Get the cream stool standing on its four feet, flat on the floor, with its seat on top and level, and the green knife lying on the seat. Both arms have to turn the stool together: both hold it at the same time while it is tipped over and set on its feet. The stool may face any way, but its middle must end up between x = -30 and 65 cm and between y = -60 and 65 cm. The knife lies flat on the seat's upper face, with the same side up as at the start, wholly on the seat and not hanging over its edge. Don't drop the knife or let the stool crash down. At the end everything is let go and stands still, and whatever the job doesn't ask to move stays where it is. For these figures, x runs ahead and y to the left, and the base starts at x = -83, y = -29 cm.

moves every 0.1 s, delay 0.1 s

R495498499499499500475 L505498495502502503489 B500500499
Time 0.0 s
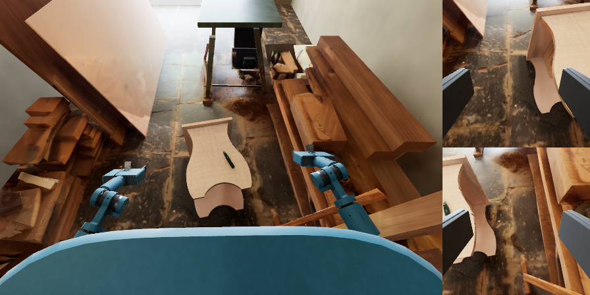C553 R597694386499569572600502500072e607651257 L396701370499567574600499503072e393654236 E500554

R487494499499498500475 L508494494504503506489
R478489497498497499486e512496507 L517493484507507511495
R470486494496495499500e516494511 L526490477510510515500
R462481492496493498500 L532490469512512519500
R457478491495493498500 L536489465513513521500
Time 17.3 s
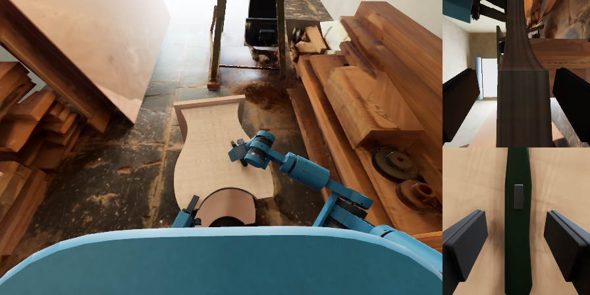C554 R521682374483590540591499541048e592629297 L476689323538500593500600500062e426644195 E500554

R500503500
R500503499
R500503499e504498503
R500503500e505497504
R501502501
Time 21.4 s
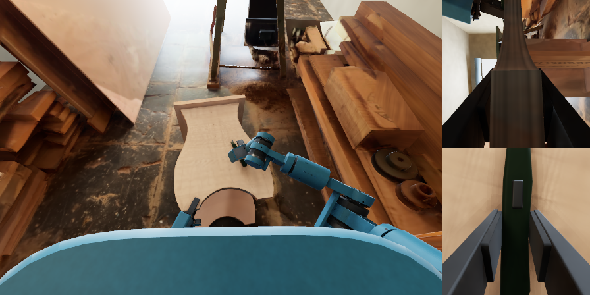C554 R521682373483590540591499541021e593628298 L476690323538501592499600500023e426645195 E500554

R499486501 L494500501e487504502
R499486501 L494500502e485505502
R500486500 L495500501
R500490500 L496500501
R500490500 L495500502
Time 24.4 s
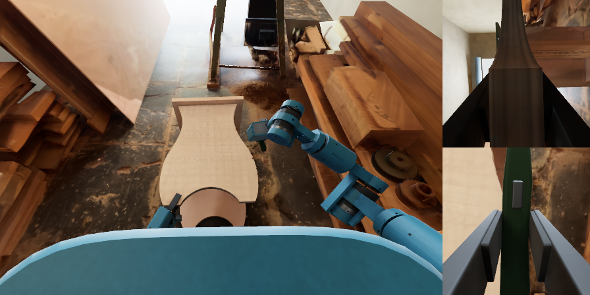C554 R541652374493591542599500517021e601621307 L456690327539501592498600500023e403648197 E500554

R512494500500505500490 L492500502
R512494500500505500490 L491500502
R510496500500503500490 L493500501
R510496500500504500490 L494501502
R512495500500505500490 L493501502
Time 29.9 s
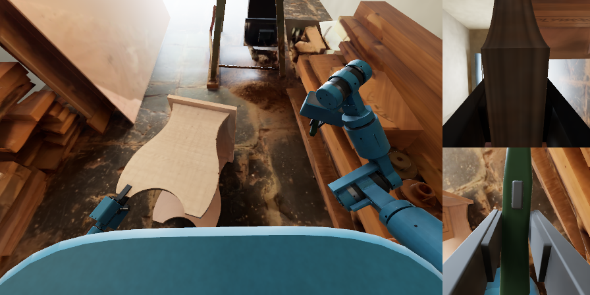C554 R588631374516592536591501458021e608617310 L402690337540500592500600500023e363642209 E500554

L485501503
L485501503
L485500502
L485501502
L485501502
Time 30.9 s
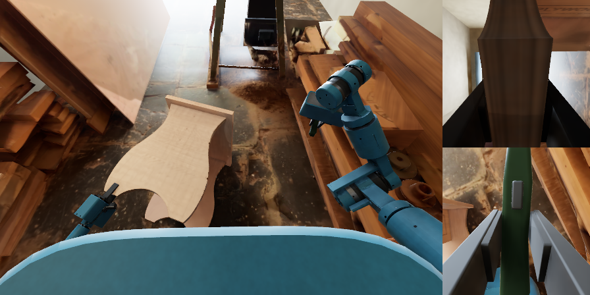C554 R588631374516592536591501458021e607617309 L387690339540500592500600500023e355639213 E500554

L486500502
Re494502499 L485501502
Re494502499 L485500502
L485501502
L485501502
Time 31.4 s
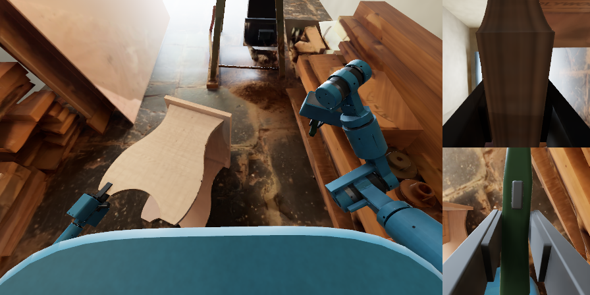C554 R588631374516592536591501458021e606618309 L380690340540500592500600500023e351637216 E500554

L484501502
L484501502
L485501502
L485501502499501500500
L485500502
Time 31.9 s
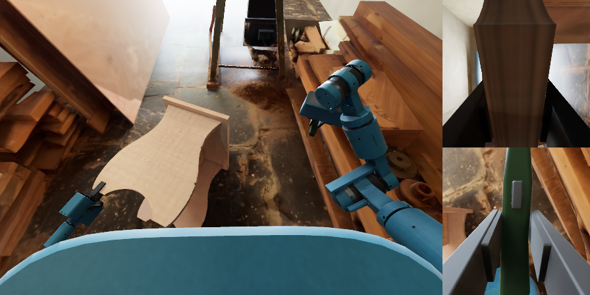C554 R588631374516592536590501457021e606618309 L373690340540500591500600500023e348635219 E500554

L485500503e501501503
L485501502e502502504
L485501502
L485501502
L485500502
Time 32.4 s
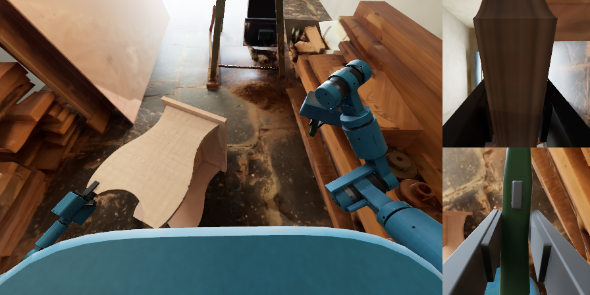C554 R588631374516592536591501457021e606618309 L366690341541500591500600500023e346634222 E500554

L485501502
L490501501
L491501501
Re494502499 L490501501
Re494502499 L489501501
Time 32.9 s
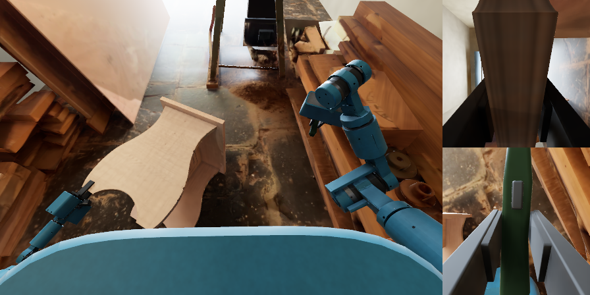C554 R588631374516592536591501458021e606618309 L360690342541500591500600500023e344633225 E500554

L490500501
L492500501
L492501501
L492501501
L493501501
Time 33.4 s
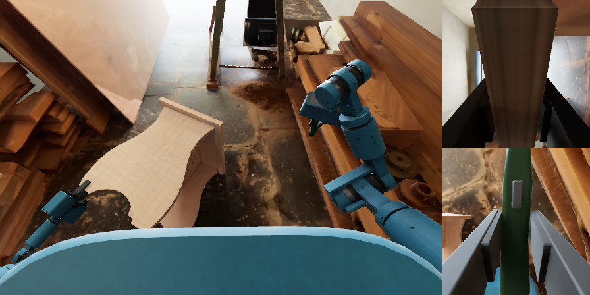C554 R588631374516592536591501458021e605619309 L356690342541500591500600500023e343633227 E500554

L493501501
L494500501
L494500501
L495501500
L495501500
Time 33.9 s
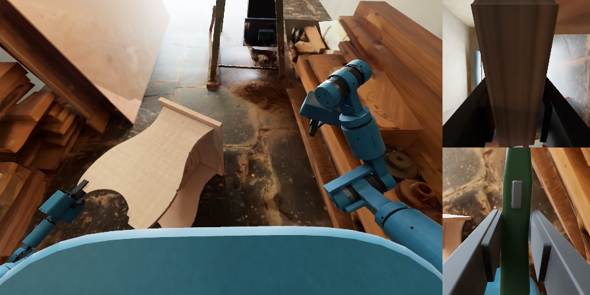C554 R588631374516592536591501457021e605619309 L354690343541500591500600500023e342632229 E500554

L494500501
L495500501
L496501500
L496501500
L496500500
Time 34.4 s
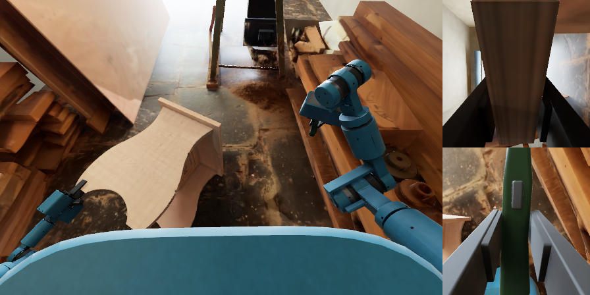C554 R588631374516592536591501457021e605619309 L352690343541500591500600500023e342632230 E500554

L496500500
L496501501
L496501501
L496501500
Re495502499 L496501500
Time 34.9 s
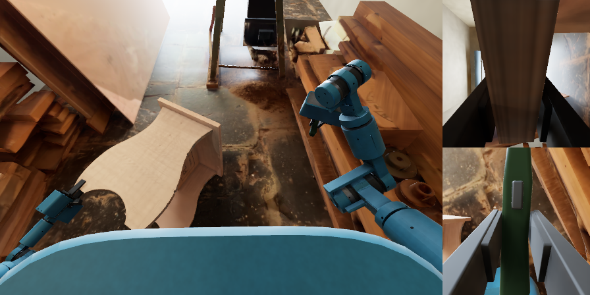C554 R588631374516592536591501457021e605619309 L351690343541500591500600500023e342632231 E500554

Re494502499 L496500501
L496500500
L497501500
L498501500
hold
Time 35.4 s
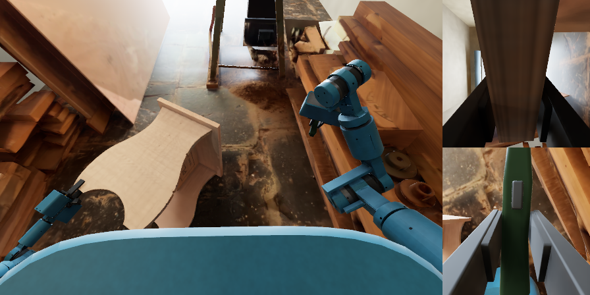C554 R588631374516592536591501458021e603619309 L350690343541500591500600500023e342632231 E500554

hold
hold
hold
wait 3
L498500500500500500532
L498500500500500500532
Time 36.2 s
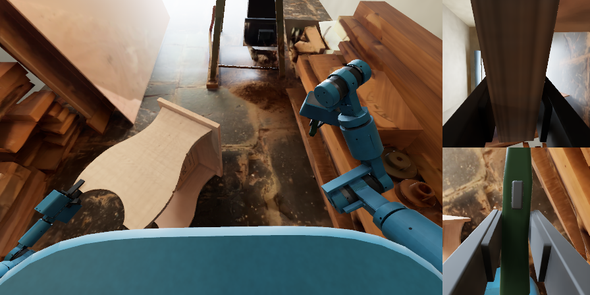C554 R588631374516592536591501458021e603619309 L349690343541500591500600499028e342632231 E500554

L499501500500500500521
L500501500500500500505
hold
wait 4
L498500495
L495500489
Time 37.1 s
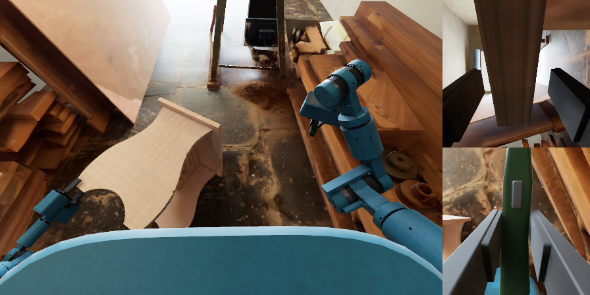C554 R588631374516592536591501457021e603619309 L348690343541500591500600499054e341632231 E500554

L493500486
L492501483
L489498477
L486495471
L489477475
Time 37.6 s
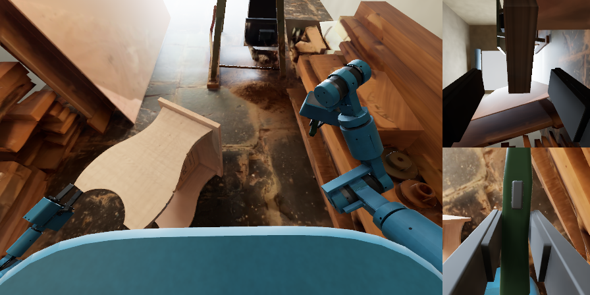C554 R588631374516592536591501457021e603619309 L345689335541500591500600500054e340630227 E500554

L492458483
L496445492499499499500
L500441500497499497500e484466459
L501446511493496491500e488470469
L500453520489493486500
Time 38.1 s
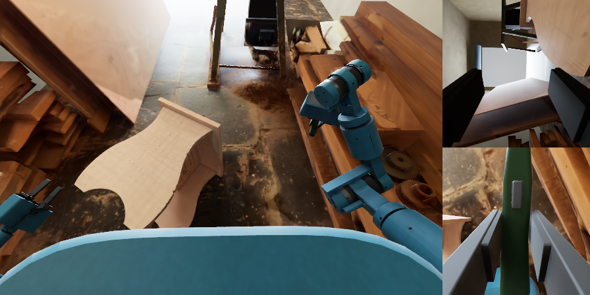C554 R588631374516592536591501458021e603619309 L340664330537502593505600496054e330614206 E500554

L502462528485491480500
L505469534481489476500
L510477536481489475500
L514484535483490475500
L519491536483489474500
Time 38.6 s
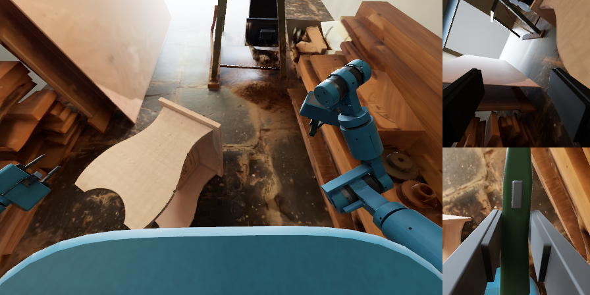C554 R588631374516592536591501457021e603619309 L341649344524519595543586472054e326605202 E500554

L524495537483489474500e519539529
L531495537483489473500
L535494538483489474500
L541493537483489474500
L546493537483489474500
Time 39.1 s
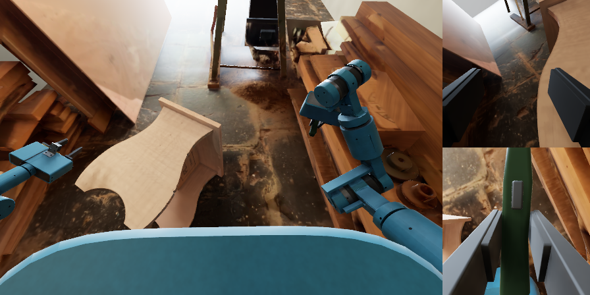C554 R588631374516592536590501457021e603619309 L356649365518544588587534465054e338626224 E500554

L551496534482489475500
L558495534481489475500
L562495531480489477500
L565495529479489478500
L567495526479489481500
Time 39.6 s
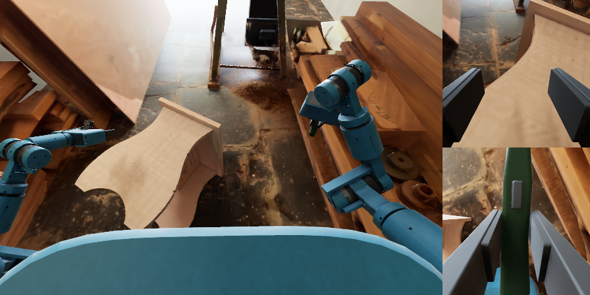C554 R588631374516592536590501457021e603619308 L385649381526565572596479485054e357636261 E500554

L567495523479490483500
L569496517477489485500
L567497512476488488500
L568495508475486492500
L565497503474484496500
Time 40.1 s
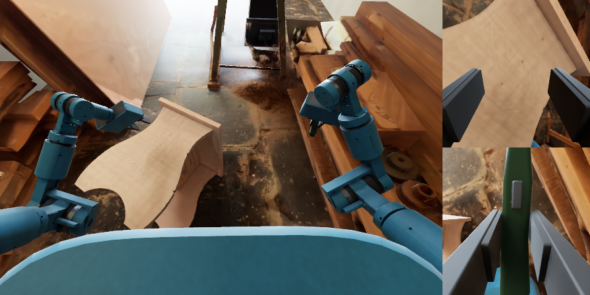C554 R588631374516592536590501457021e603619308 L420649390532583545585454524054e384628294 E500554

L555498497477482503500
L544501490478480508500
L529505489484482510500
L516508489489484512500
L509508491493489510500e513486509
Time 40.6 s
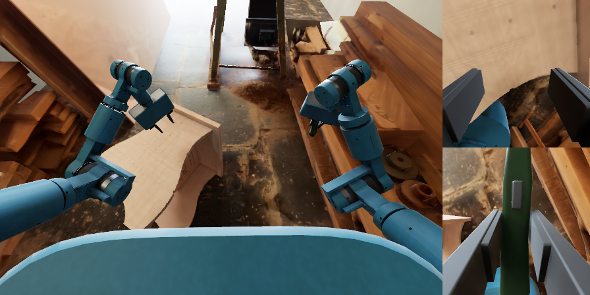C554 R588631374516592536590501457021e603619308 L442650388512598518571479567054e410613312 E500554

L507505494496493506500e503489508
L500502498498497503500
hold
hold
hold
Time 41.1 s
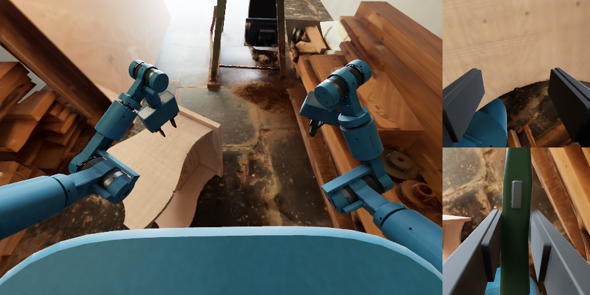C554 R588631374516592536590501457021e603619308 L444653385503599513566488574054e413609314 E500554

hold
L502499502e498498502
L506494507503502500500e492492506
L510488513505503500500e484486511
L512487514505504500500e478478515
L511488511504504500500e472472517
L507493505502503500500e469468517
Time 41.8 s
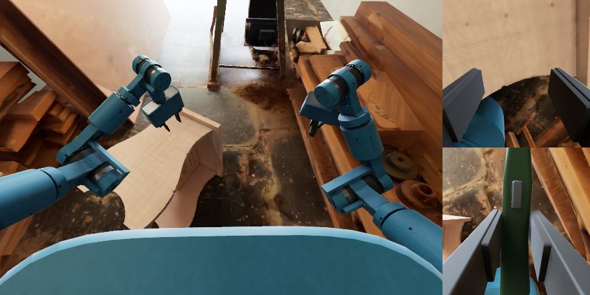C554 R588631374516592536590501457021e603619308 L449649389505598518569484571054e408604318 E500554

L500500499e469466515
L493506495498499502500e470466512
L487511491496497502500e475468509
L482511491496495502500e477472506
L482510491496495502500e482479504
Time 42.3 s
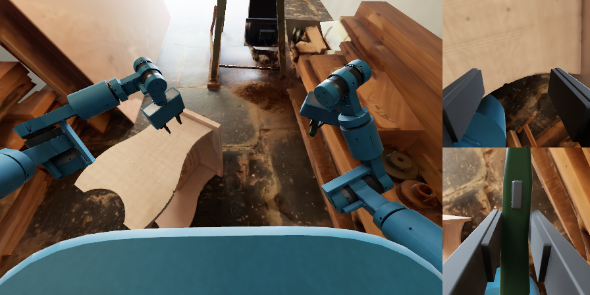C554 R588631374516592536590501457021e603619308 L449651387504599516569486571054e391586325 E500554

L489506495498497501500e489488502
L495502499e495495501
L498500500
hold
hold
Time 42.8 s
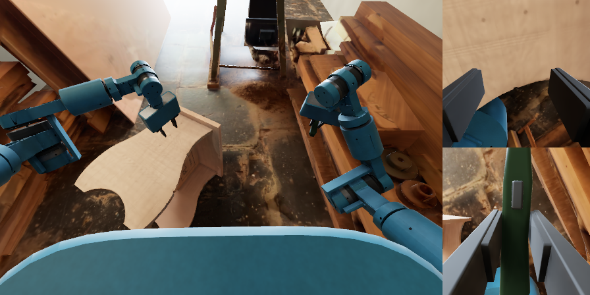C554 R588631374516592536590501457021e603619309 L445653385502599513566489574054e387580326 E500554

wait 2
B506498502
B510496504
B515494506
B518493507
B519493507
B519493508
B518493508
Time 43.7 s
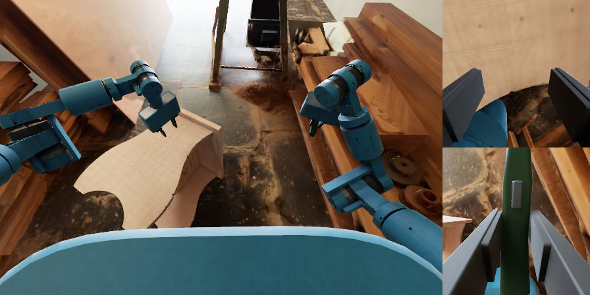C554 R587632372516592536590501457021e602620307 L444654384502599513566489574054e385581326 E500554

B518492508
B518492508
B518492507
B518492507
B518492508
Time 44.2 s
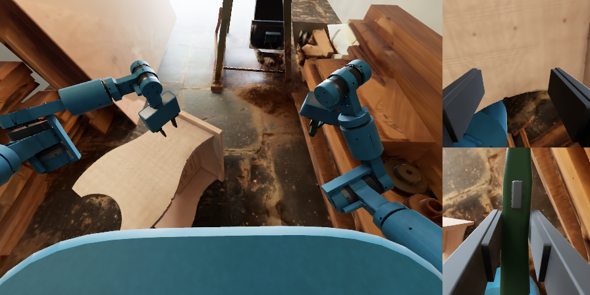C554 R586632376516592536590501457021e601621311 L443654388502599513566489574054e384582329 E500554

B518492508
B519492508
B519493508
B519493507
B518493507
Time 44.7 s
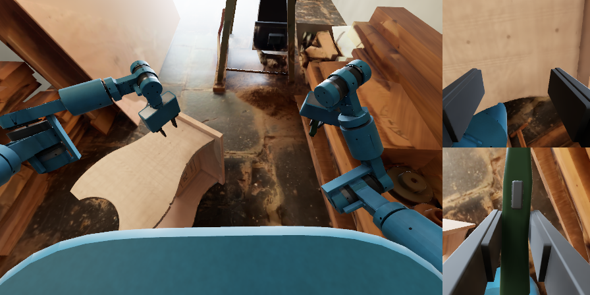C554 R588632375516592536590501457021e603620309 L445654386502599513566489574054e387582328 E500554

B518492508
B518492508
B518492508
B519492508
B518492508
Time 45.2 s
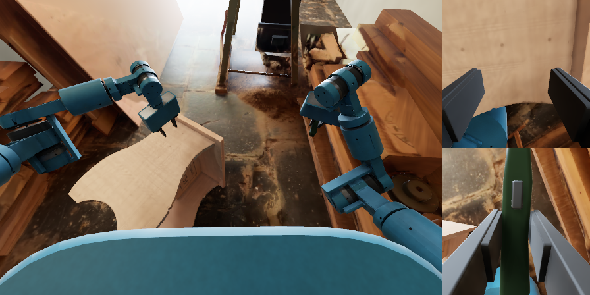C554 R588634373516592536590501457021e603622307 L445656385502599513566489574054e386583326 E500554

B518492507
B518492507
B518493508
B519493508
B519493508
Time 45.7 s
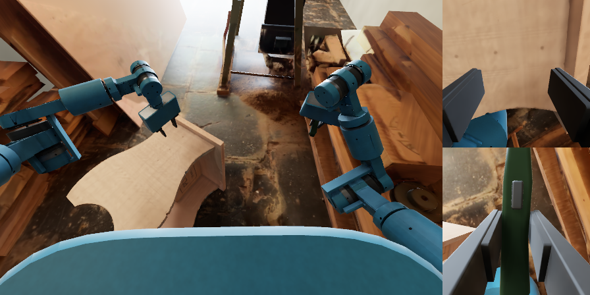C554 R590633373516592536590501457021e605621308 L446655385502599513566489574054e388582326 E500554

B519492508
B518492508
B518492507
B517491507
B517490507
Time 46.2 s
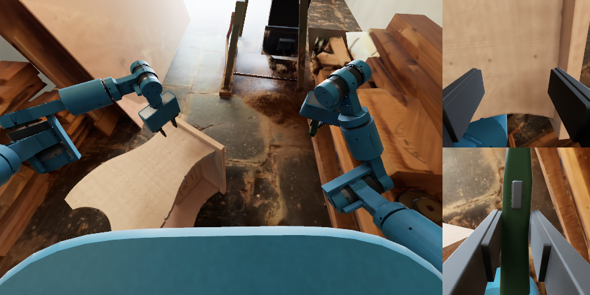C555 R588634372516592536591501459021e603622307 L444656382502599513565489575054e387584322 E500554

B517489507
B516489507
B516489507
B516489507
B516489507
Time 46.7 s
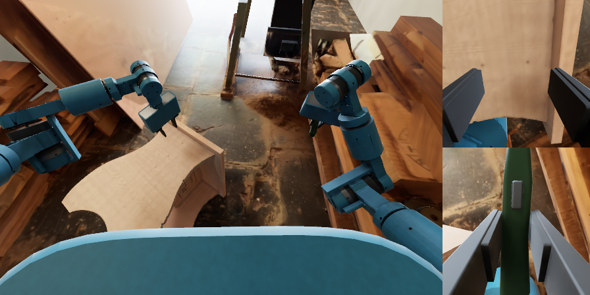C553 R592630376517592536590501456021e607618310 L449652389503599513567489574054e390580331 E500554

B516489507
B516489507
B516489507
B516489507
B516489507
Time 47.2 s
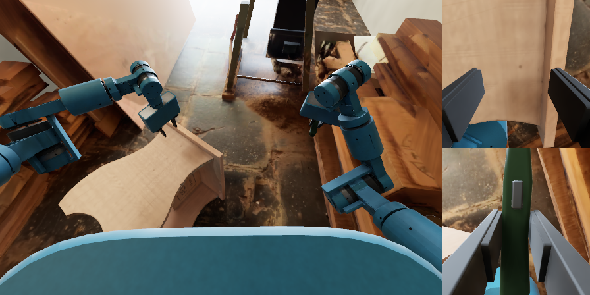C554 R588630374516592536591501458021e603618309 L444652385502599513566489574054e386580326 E500554

B516488507
B516488507
B516488507
B516489507
B516489507
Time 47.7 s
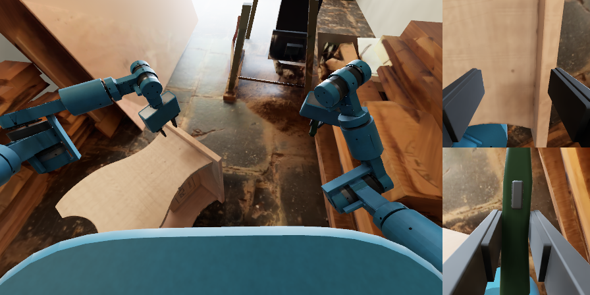C553 R588632375516592536590501457021e602620310 L444654387502599513566489574054e386581328 E500554

B516489507
B516489507
B516489507
B516489507
B516488507
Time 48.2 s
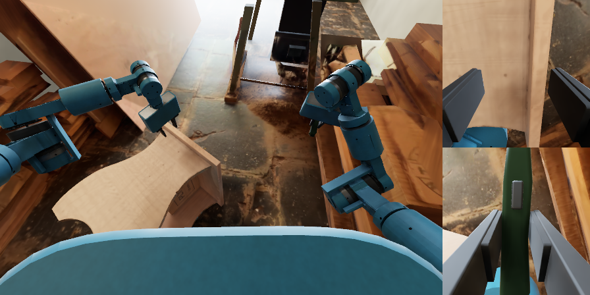C553 R590628376517592536590501457021e604616310 L446650388502599513566489574054e388577330 E500554

B516488507
B516488507
B516489507
B516489507
B516489507
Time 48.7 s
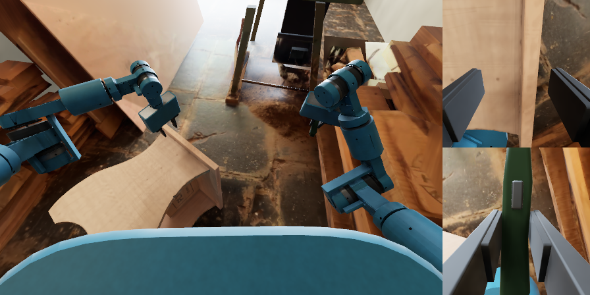C554 R593632373517592536590501457021e608621308 L450654386502599513566489574054e391582327 E500554

B516489507
B516488507
B516488507
B516488507
B516489507
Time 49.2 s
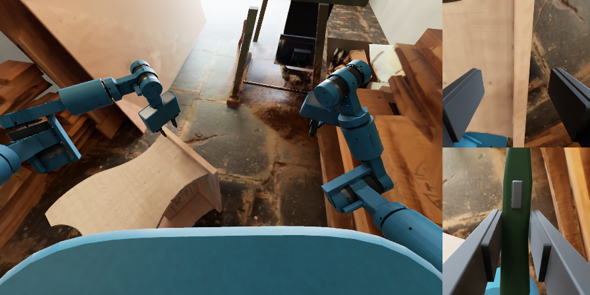C553 R587633374516592536590501457021e602621309 L444655386502599513566489574054e385582327 E500554

B516489507
B512492505
B508494504
B504497502
hold
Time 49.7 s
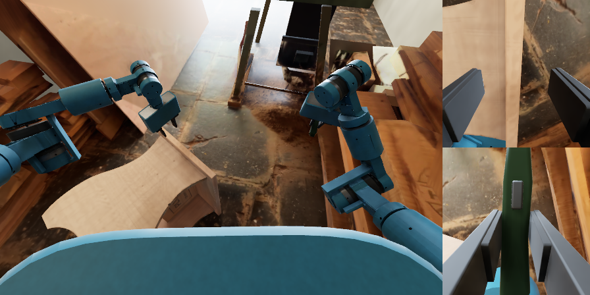C554 R587634377516592536591501459021e603622312 L443655386502599513564489576054e386583326 E500554

hold
hold
R507500497
R514501493500501500490
R528502486500503500490
R539502481500505500490
